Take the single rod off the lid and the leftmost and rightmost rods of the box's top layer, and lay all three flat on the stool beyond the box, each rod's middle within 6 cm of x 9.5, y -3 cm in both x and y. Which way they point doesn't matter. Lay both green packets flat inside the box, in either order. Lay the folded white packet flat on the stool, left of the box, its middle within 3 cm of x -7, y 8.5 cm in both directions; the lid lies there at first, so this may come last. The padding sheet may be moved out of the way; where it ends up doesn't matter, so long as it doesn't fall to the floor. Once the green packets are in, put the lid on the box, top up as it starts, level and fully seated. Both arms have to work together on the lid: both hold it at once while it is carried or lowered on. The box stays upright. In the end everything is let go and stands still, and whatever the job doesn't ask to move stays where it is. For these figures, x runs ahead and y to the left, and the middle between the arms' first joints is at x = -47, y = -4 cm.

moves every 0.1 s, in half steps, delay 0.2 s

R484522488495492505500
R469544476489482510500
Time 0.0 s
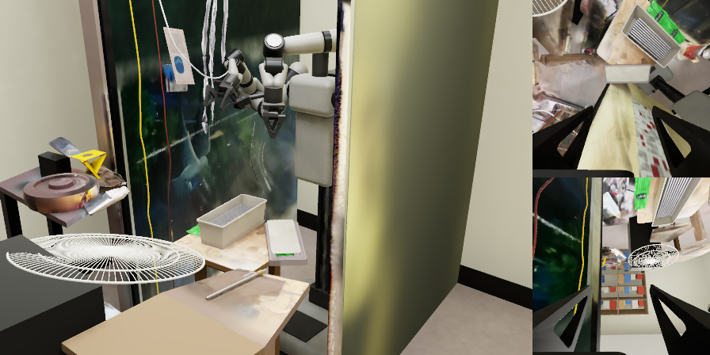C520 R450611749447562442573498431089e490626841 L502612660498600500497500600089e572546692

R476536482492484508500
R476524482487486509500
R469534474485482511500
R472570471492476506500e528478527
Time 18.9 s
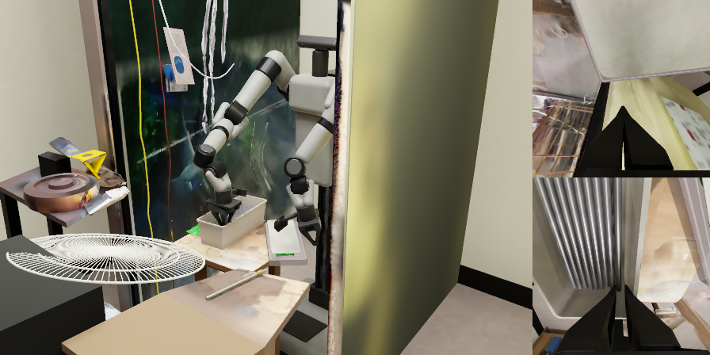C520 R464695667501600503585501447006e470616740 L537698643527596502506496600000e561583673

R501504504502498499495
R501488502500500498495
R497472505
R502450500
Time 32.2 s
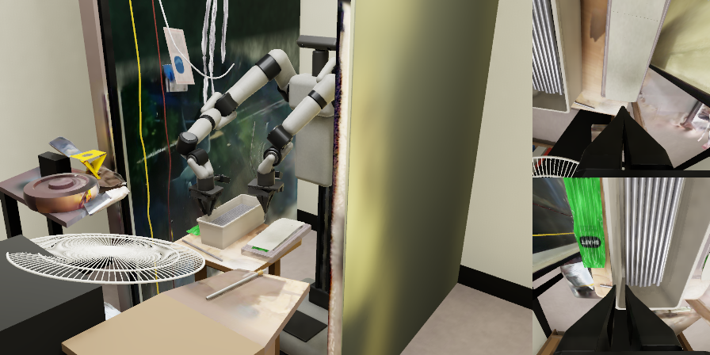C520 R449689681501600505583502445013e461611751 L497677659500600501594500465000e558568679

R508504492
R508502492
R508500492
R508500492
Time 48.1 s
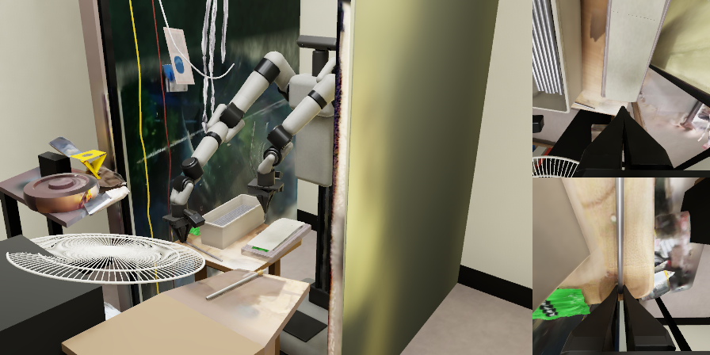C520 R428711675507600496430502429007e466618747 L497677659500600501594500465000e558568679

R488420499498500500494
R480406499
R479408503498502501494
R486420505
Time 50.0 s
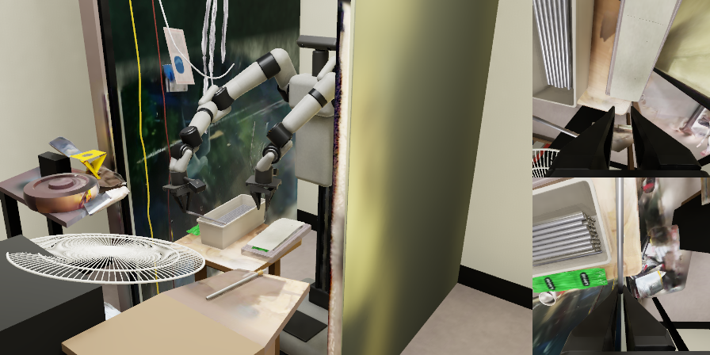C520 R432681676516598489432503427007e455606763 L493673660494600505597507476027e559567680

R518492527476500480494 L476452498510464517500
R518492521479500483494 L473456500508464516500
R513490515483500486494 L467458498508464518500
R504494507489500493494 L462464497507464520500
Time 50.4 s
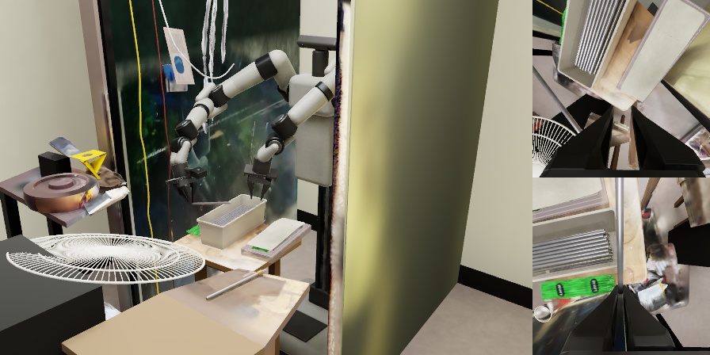C520 R437678681530592474432502426007e452607774 L488664660482598509598518501027e564564680

R498496501 L460470495507464520500
R497498497 L459476492506464520500
R498496493 L461480493504468517500
R497496495 L476488498503480511500
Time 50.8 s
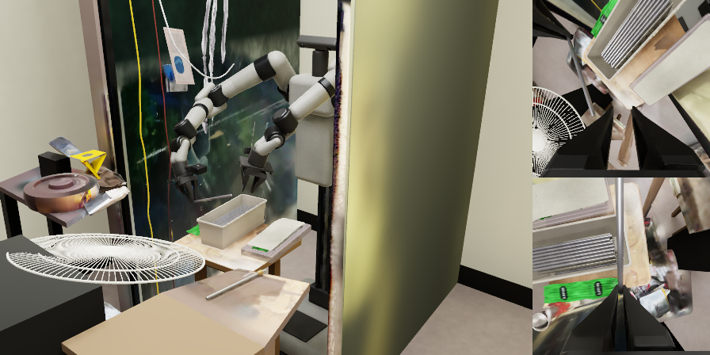C520 R438678682533590471433501426007e451607778 L480658658466594506591531527027e567562680

R499496496 L478492499503482511500
L478492499502480511500
L476490498502482511500
L482494500502486507500
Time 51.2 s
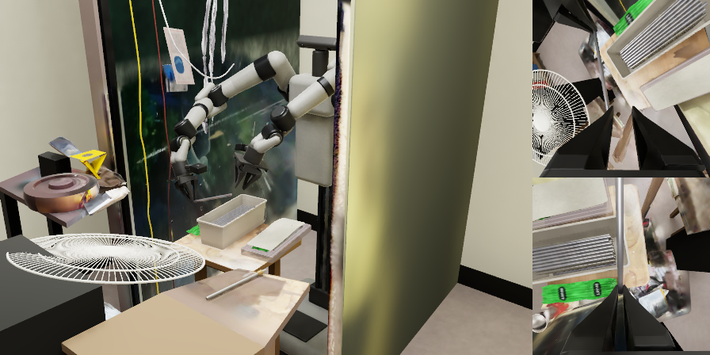C520 R437677681533590470433500426007e451607778 L475654657458591501583538540027e567562681

L490496500503490505500
L491500502503492505500
L489502502501490504500
L488500499501488506500
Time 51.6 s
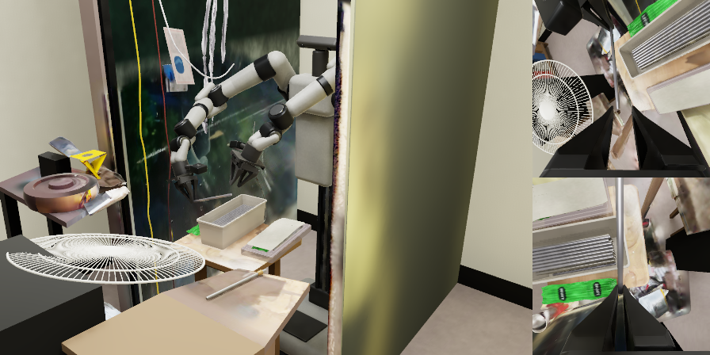C520 R437677681533590470432500426007e451607778 L472653656454589498578542546027e566562680

L485498505502488507500
L488500505503492505500
L495502505
L499504504
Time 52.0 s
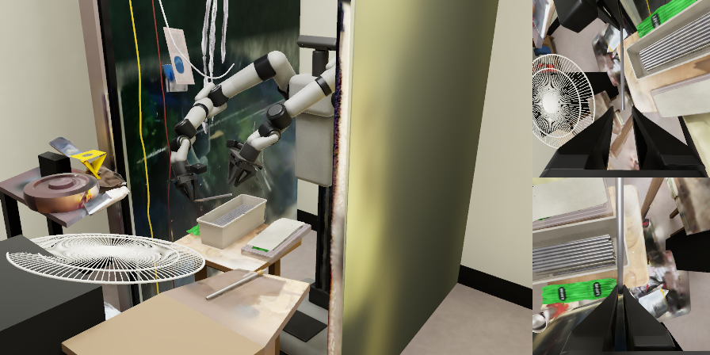C520 R437677681533590470432500426007e451607778 L470651655450587495573545551027e566562680

L501504504
L499504504
hold
hold
hold
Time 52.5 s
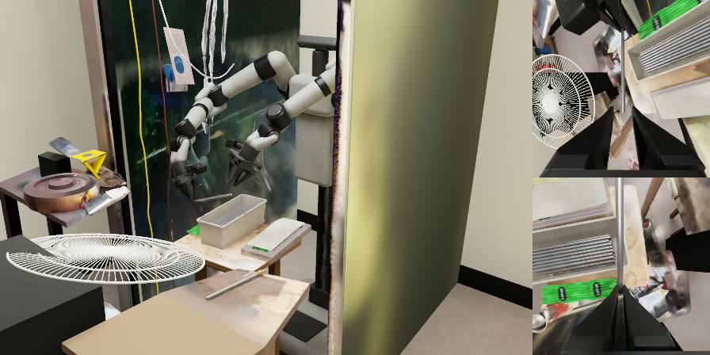C520 R437677681533590470432500426007e451607778 L470652656450587495573545552027e565563680

hold
L494512499
L488522499
L485532503
L485528494
L485524494
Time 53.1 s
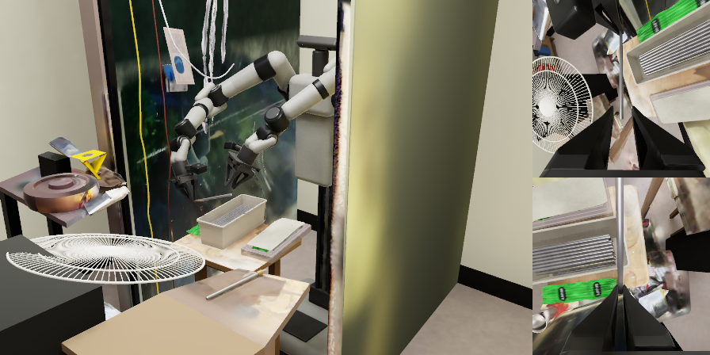C520 R437677681533590470432500426007e451607778 L468656657450587497573544552027e563565679

L488522497
L491518496
L495510495
L495508495
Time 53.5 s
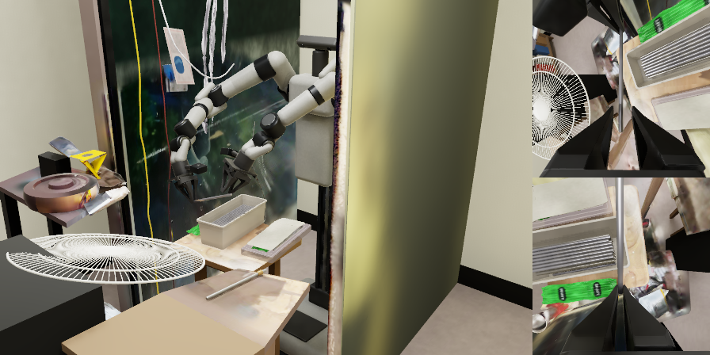C520 R437677681533590470432500426007e451607778 L465660657450587497573543553027e560568678

L493510494
L491514494
L493514494
L495508495
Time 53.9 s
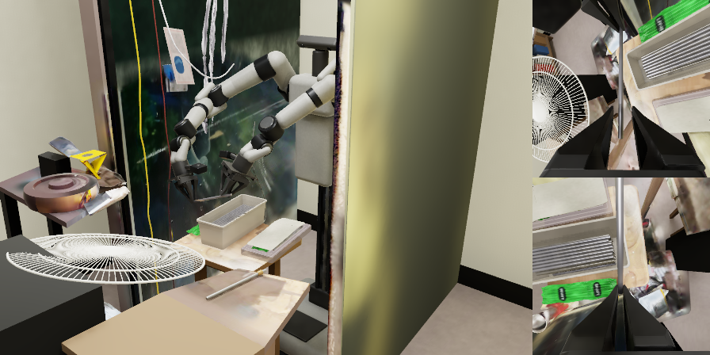C520 R437677681533590470432500426007e451607778 L464662657450587497573544553027e559569678

L497502495
L499500494
L499500494
L501500494
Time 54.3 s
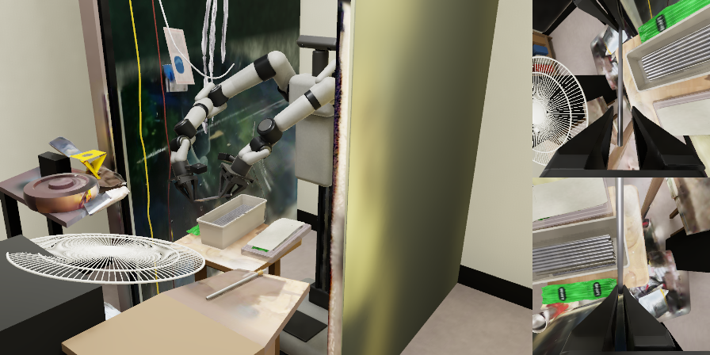C520 R437677681533590470432500426007e451607778 L463663657450587497573543553027e558571678

L501500494
L501500496
L501500496
hold
hold
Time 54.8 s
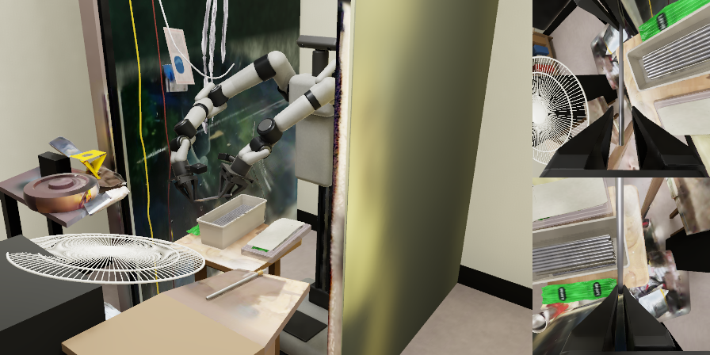C520 R437677681533590470432500426007e451607778 L463663657450587496573544552027e558571677

hold
L499500498500500500473
L497498497500500500473
L498498500500500500486
L498498501500500500494
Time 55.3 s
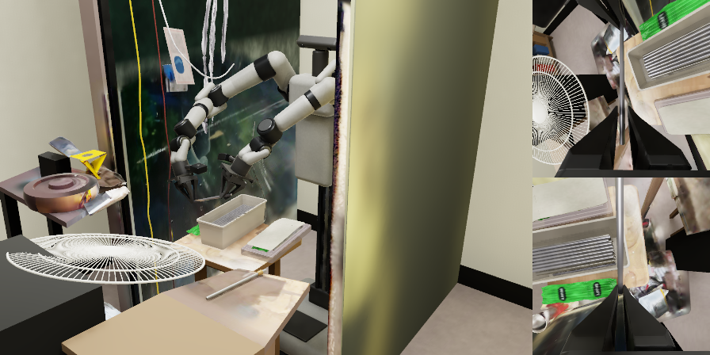C520 R437677681533590470432500426007e451607778 L463663656450587496573544552007e558571678

L500500502500500500494
L500500502500500500494
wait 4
R500502500500500498514
R500502500500500498514
R500500500500500500512
hold
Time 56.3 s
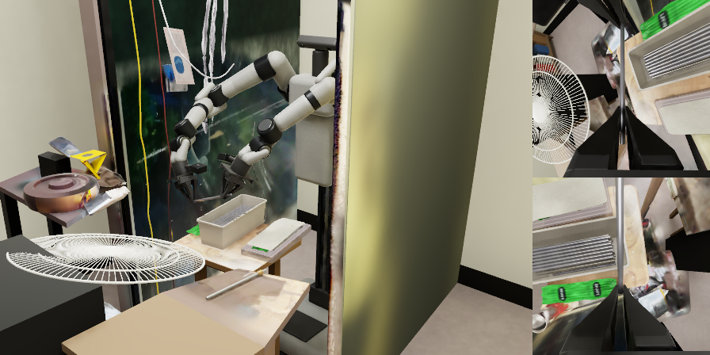C520 R437677681533589470433500426018e451607778 L463663656450587495573544553007e558571678

hold
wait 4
R492484506
R487468511
R490474526503488505500
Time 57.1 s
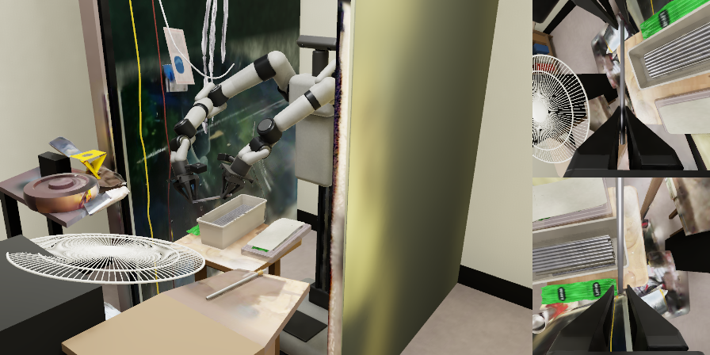C520 R437677681533589469432500426019e451606779 L463663656450587495573544553007e558571678

R498482533506474510500
R507496539507466512500
R511506542509464513500
R510506544507464512500
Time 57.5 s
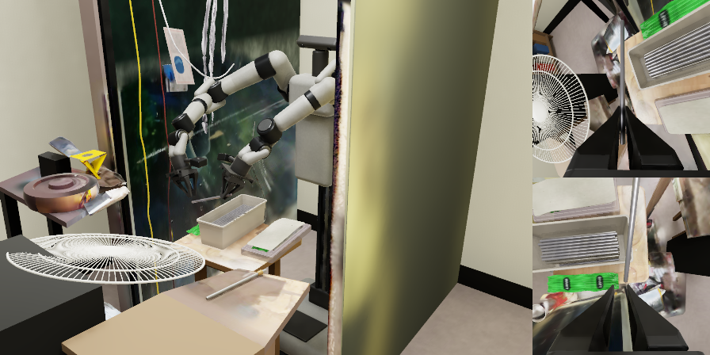C520 R437673686534591476443499418019e451603781 L463663656450587495573544553007e558571678

R509502541507464514500
R510504535507464514500
R511506529507462514500
R516508518505462515500
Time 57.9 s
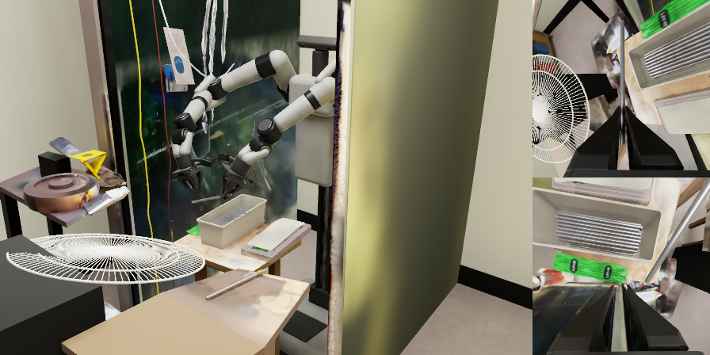C520 R440675694530595489466499406019e451601783 L463663656450587495573544553007e558571678

R518508512503464515500
R519506507503464515500
R519508505503462515500
R522508503500462516500 L495494503497510495494
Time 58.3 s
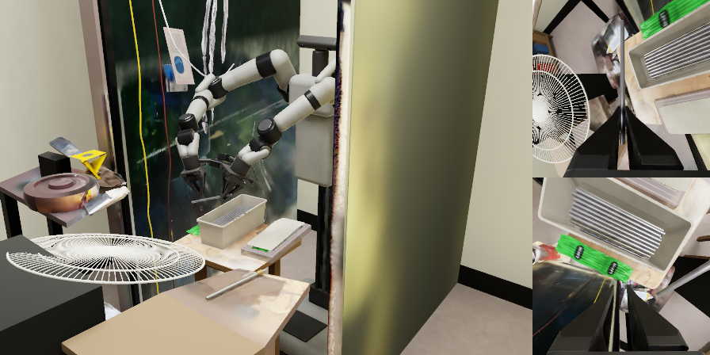C520 R443677697522598497491500400019e451600783 L463663656450587495573544553007e557571678

R527508498498462516500 L492490506494522492494
R528506496497462514500 L489488512491532487494
R523506497497462514500 L487482509486534488494
R523506497494462515500 L487482509484536488494
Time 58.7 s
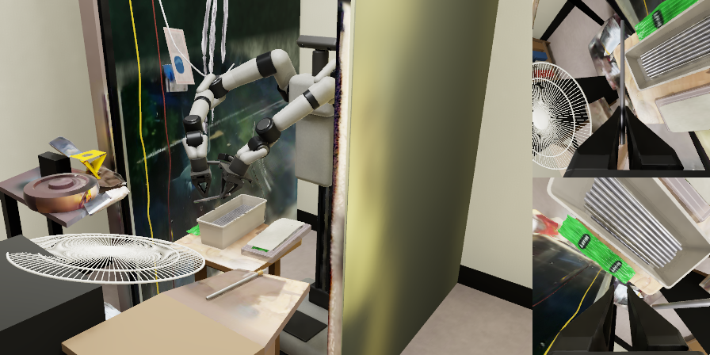C520 R446679699512599503517501401019e451600783 L462662657454589499580542542007e556570678

R526508496494462515500 L491484510484536488494
R526506496493462513500 L492484508484536488494
R524506495493464513500 L490484508484536490494
R525506498491464512500 L487482509481536491494
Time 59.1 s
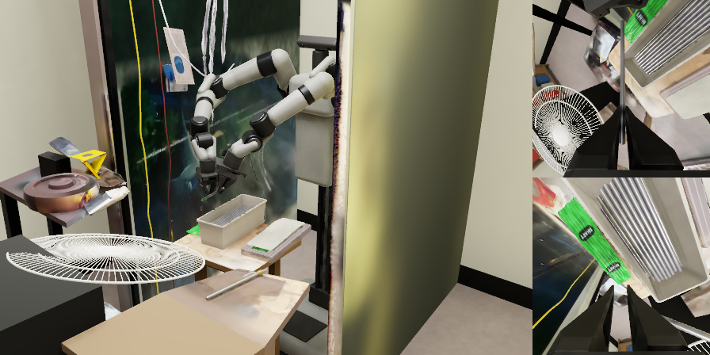C520 R451681699501600501542501409019e451599783 L459659659460592501590539516007e552568681

R525508500491462512500 L489482510481536491494
R523508499491462512500 L489482510481536491494
R521508499489464512500 L490484508481534493494
R522508501489464510500 L487482509481534495494
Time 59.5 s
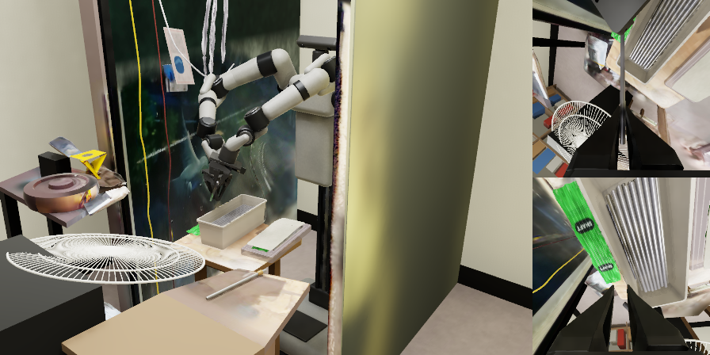C520 R456683698493600494564500423019e451599783 L457656661465594499593535488007e549567683

R521510505489464510500 L486480509481536495494
R518508504490468508500 L486480509482536498494
R517508506492472506500 L484478508481534502494
R509506506497486503500 L483480510481534504494
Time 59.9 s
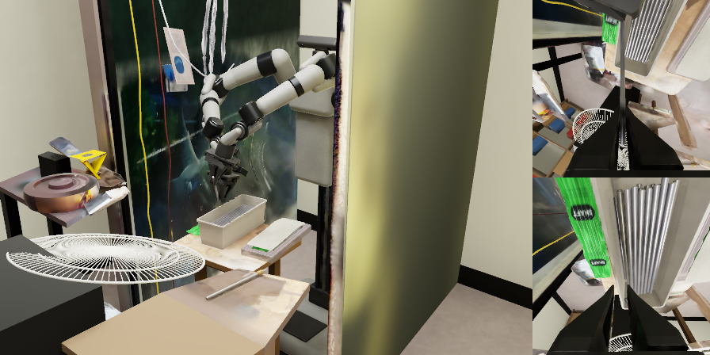C520 R460683698489598484581500441019e451599784 L455653663467594496588529462007e545566686

R505504505 L483482510481536502494
L486486509481536502494
L486488507481534504494
L485488511480534506494
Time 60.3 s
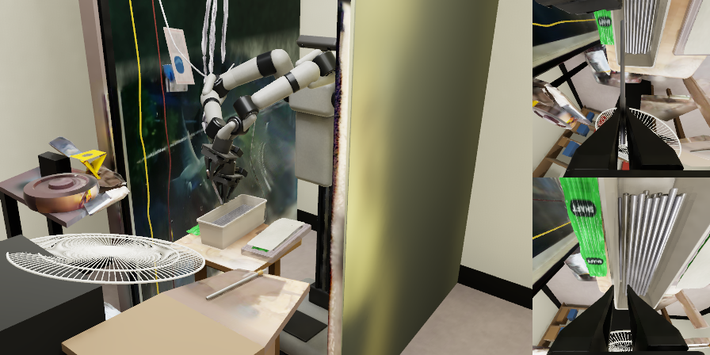C520 R461684698488598482584500446019e451600785 L451650665463593493574525438007e543564688

L487492509480534507494
L489492510482536508494
L489494512484536508494
L485492511483534510494
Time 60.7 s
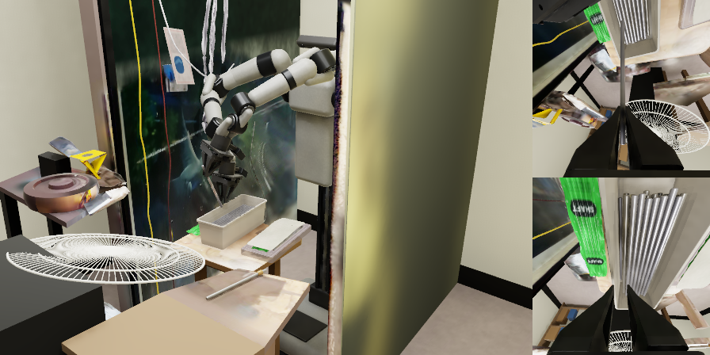C520 R461684698488598482584500446019e451600785 L449648667456589491555519419007e542563690

L485492511483534512494
L485492513485534513494
L485492511485534513494
L485492511486534515494
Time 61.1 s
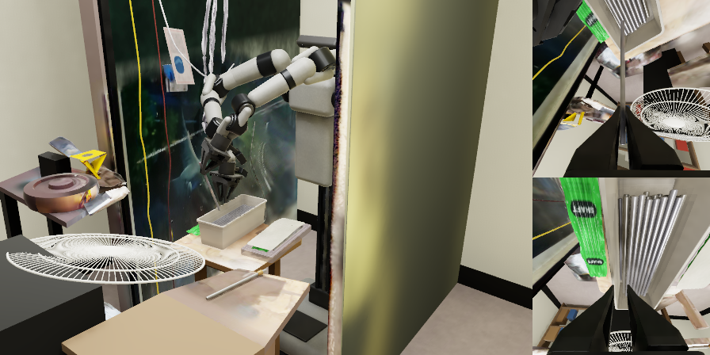C520 R461684698488598482584500446019e451600785 L446647669446584494532514406007e541562691

L487492511488532516494
L492496506494520509494
L495498505494518507494
L490496506493522511494
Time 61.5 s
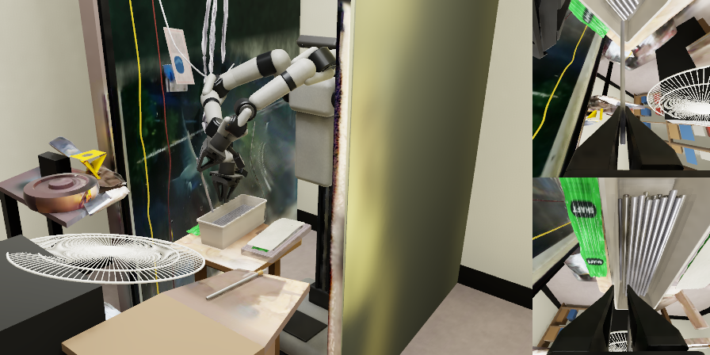C520 R461684698488598482584500446019e451600785 L443645672438579500511509401007e541563691

L490498506493522511494e511514480
L492500506495520511494e512518476
L494500507499520512494
L501502496498512508494
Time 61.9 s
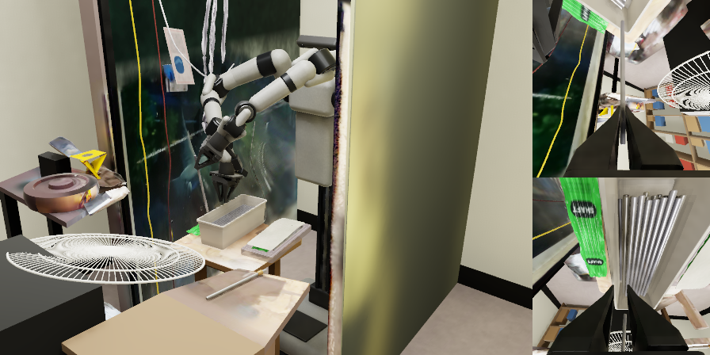C520 R461684698488598482584500446019e451600785 L440643675433574507494505400007e542564690

L501504496
L501502494
L501502494
L501502496
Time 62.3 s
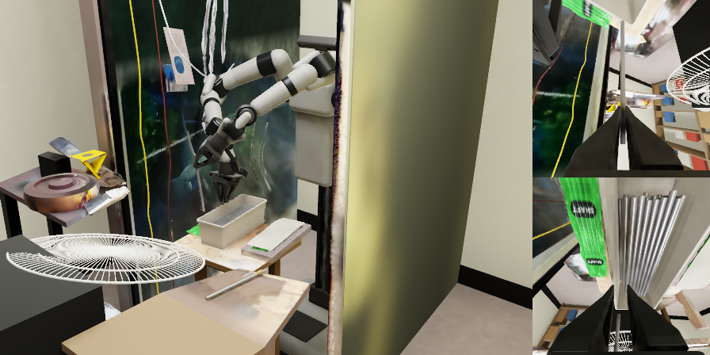C520 R461684698488598482584500446019e451600785 L440644676431571511488505401007e542566688

L503502497
L503502497
L501502494
hold
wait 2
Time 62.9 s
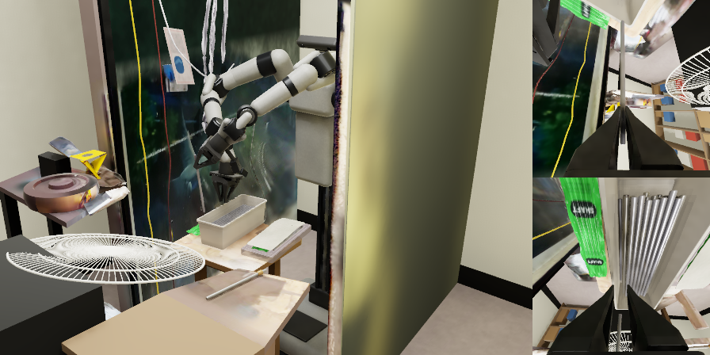C520 R461684698488598482584500446019e451600785 L440644675431571511489504401007e543566688

hold
L500510500
L502520500
L504520501
L502518499
L499514498e509518481
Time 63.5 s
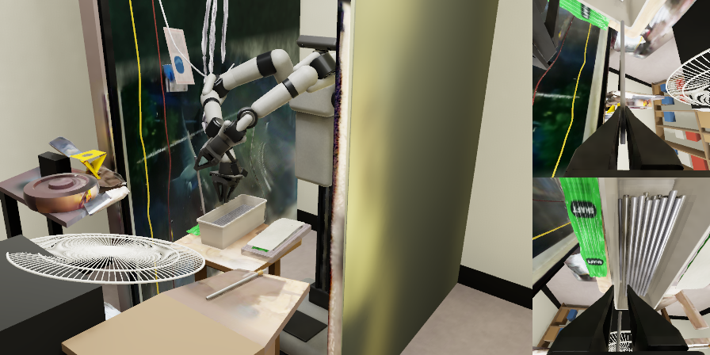C520 R461684698488598482584500446019e451600785 L441647675431571512488505401007e543567687

L500518498e510522478
L505518497
L508522494
L505518497
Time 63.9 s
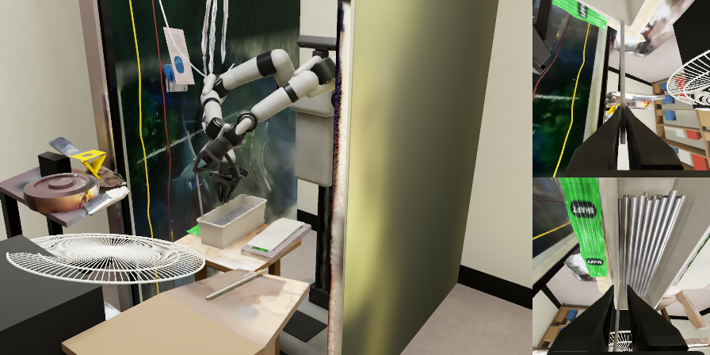C520 R461684698488598482584500446019e451600785 L440649675430570511488504401007e543570685

L502514499
L502510499
L500504500e506508491
Le506508491
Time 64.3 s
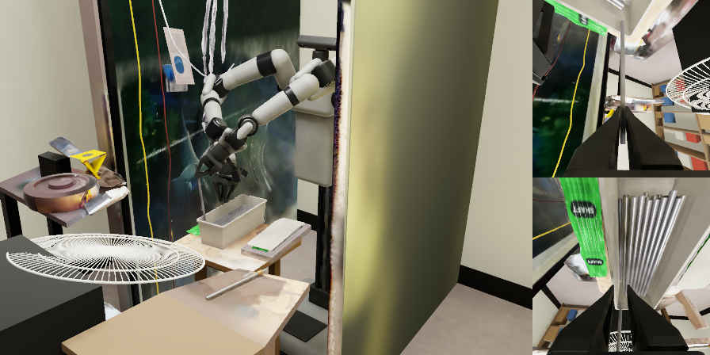C520 R461684698488598482584500446019e451600785 L441652675431571511488505401007e543571684

hold
L503502497
hold
hold
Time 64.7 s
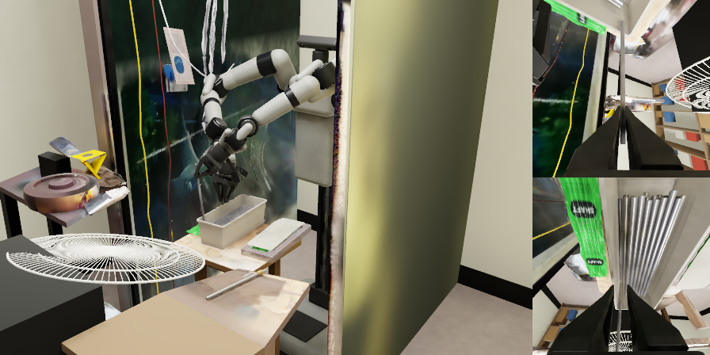C520 R461684698488598482584500446019e451600785 L440652674430571511488504401007e544572683

hold
hold
hold
hold
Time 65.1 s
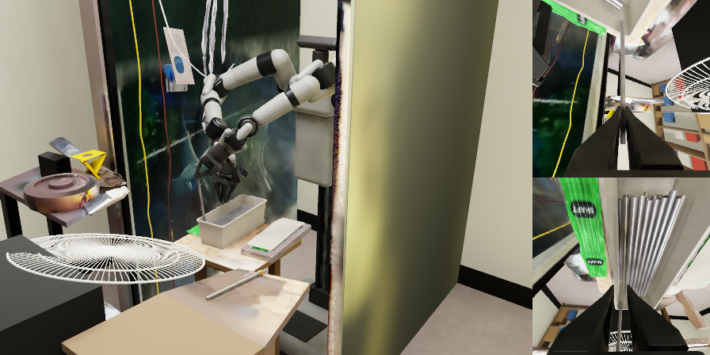C520 R461684698488598482584500446019e451600785 L441652674430571511489504401007e544573683

hold
L500514500
L502528500
L501540502
L500538502
L500538500
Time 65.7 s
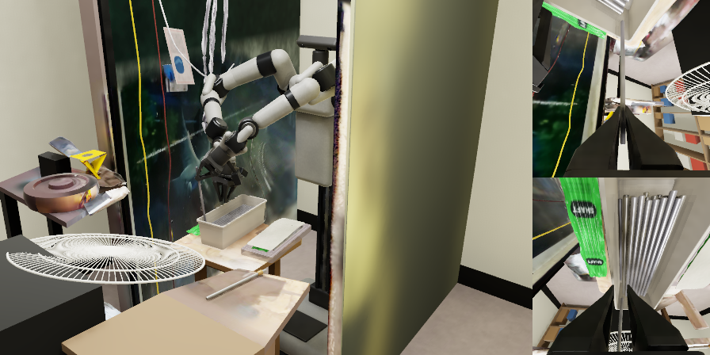C520 R461684698488598482584500446019e451600785 L441656674431571511489505401007e544575682

L500536502
L499536504e498530489
L498532501e501530488
L498522501
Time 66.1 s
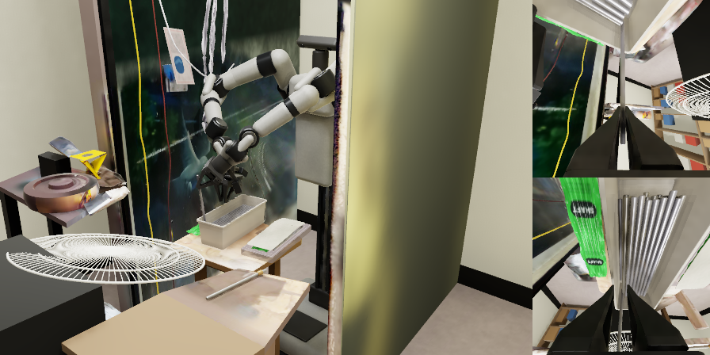C520 R461684698488598482584500446019e451600785 L441663674431572511489504401007e543579681

L502520500
L500514500
L500510500
L500510498
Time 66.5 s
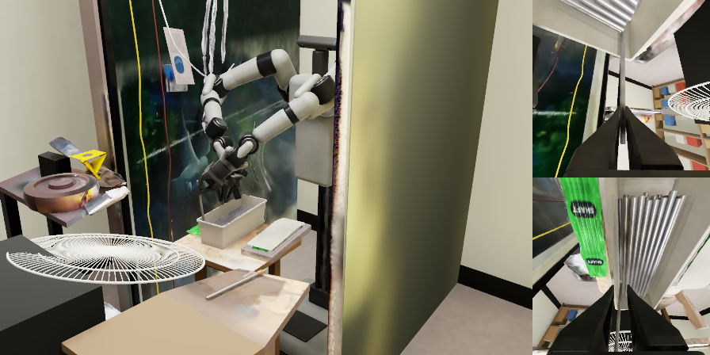C520 R461684698488598482584500446019e451600785 L441667675431571511489505401007e543583680

L500512500
L500516500
L497514503e502518492
L497510503e504516493
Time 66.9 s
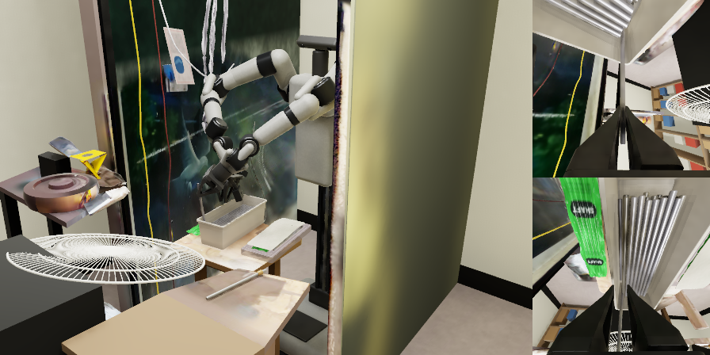C520 R461684698488598482584500446019e451600785 L442669674431572511489505401007e543584679

hold
hold
hold
hold
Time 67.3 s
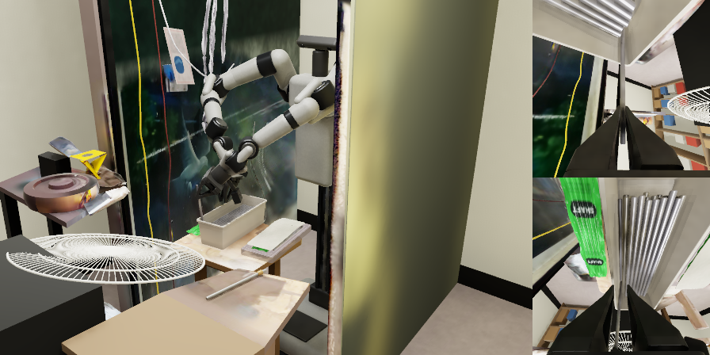C520 R461684698488598482584500446019e451600785 L441670674430571511489504401007e543586679

hold
L500502502
L500504502
L500506502
L500506502
L500504500
hold
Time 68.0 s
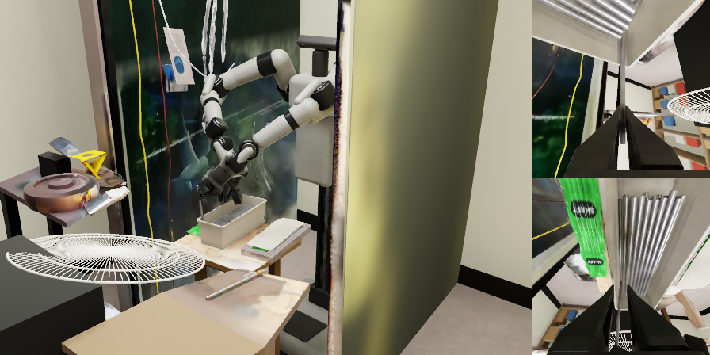C520 R461684698488598482584500446019e451600785 L441671674431571511489504401007e543586679

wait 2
L500498502
L499496504
L502496507
L503498511
L505500514
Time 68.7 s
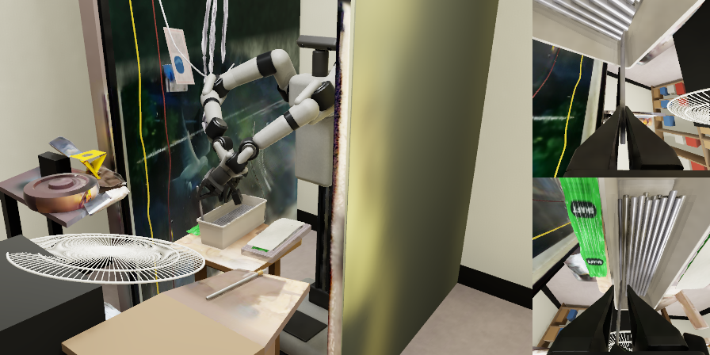C520 R461684698488598482584500446019e451600785 L441671675431571511489504401007e543586679

L507502512
L509502514
L509504514e512504493
L508502516e513506491
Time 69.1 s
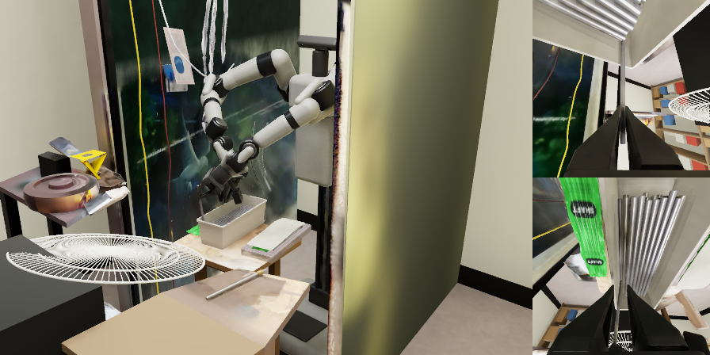C520 R461684698488598482584500446019e451600785 L441671676430571509489502401007e544586678

L508500518
L510506519
L509506521
L511504523
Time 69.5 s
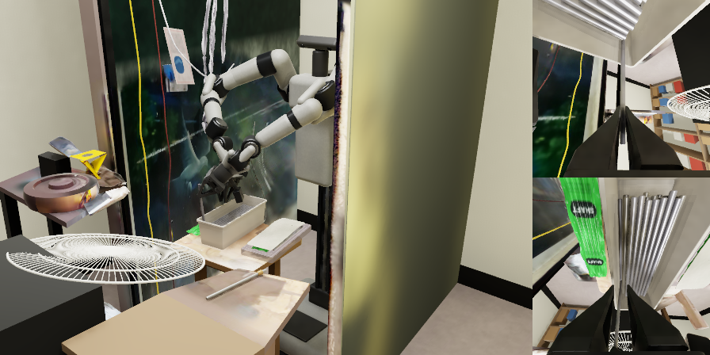C520 R461684698488598482584500446019e451600785 L442670677429570508490502400007e546586677

L513504524
L511506521
L508506518505502497494
L506506516505502497494
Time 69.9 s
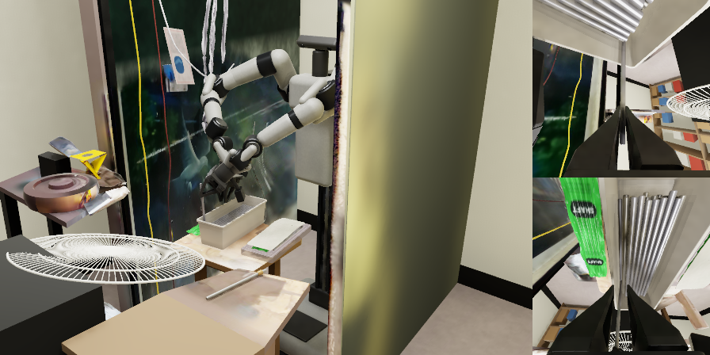C520 R461684698488598482584500446019e451600785 L443669677429570507491501400007e547585677

L506506516505504497494
L506506516505504497494
L506506516505502497494
L506506516
L505506515
L503506513
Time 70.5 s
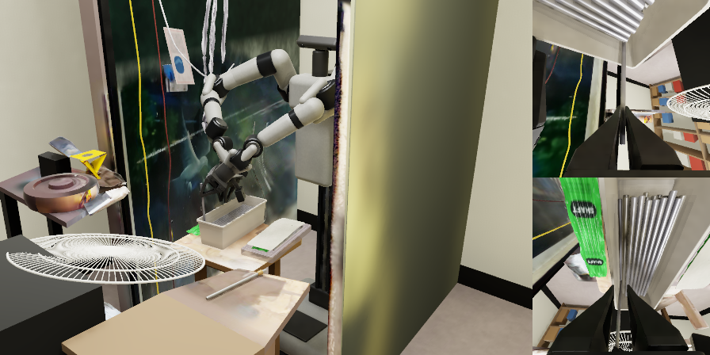C520 R461684698488598482584500446019e451600785 L443669677429570508491501400007e547585677

L503506511
L503506511
L503506511
L503506511
L503506511
L502504509
L502504509
L502504509
L502504509
L502504509
L502504509
L502504509
L502504509
L502504509
L502504509
L502506511507502498493
L502508511512502495493
L500508510514502493493
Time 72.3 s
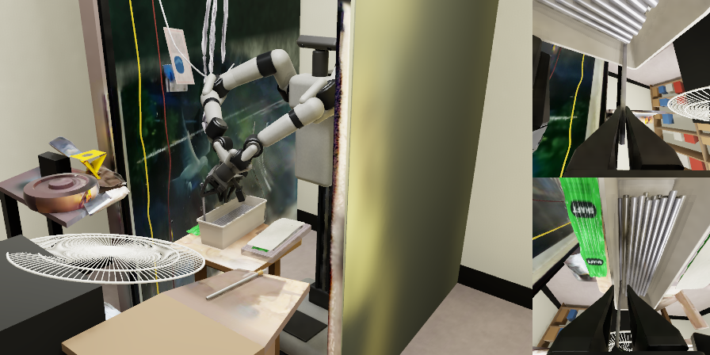C520 R461684698488598482584500446019e451600785 L444670678430571509490502401008e547585677

L500510516514502491493
L500510518512502495493
L502510519507502498493
L502510519507502498493
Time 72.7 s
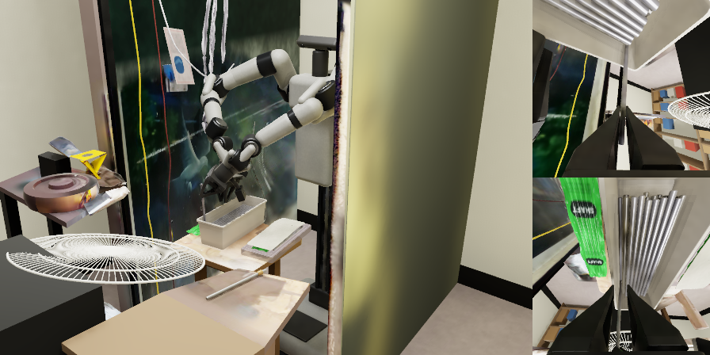C520 R461684698488598482584500446019e451600785 L444670677432573512491508401009e546586677

L502510519507502498493
L500508518
L495502513
L495502511
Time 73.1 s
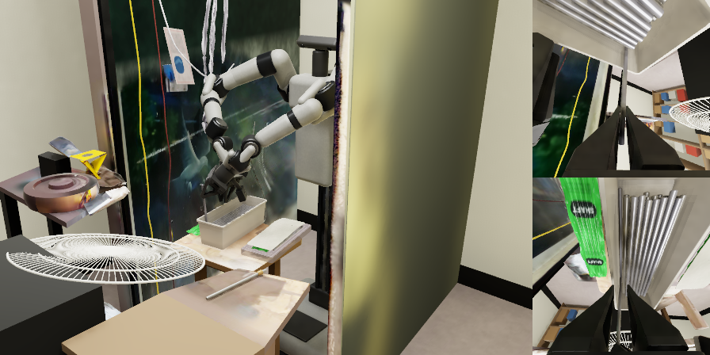C520 R461684698488598482584500446019e451600785 L445671678434574514490510401008e545586677

L495502511
L495502511
L495502511
L495502511
L495502511
L495502511
L495502511
L495502511
L495500511504502499493
L497498512507502498493
L497494512506502499493
L496490507
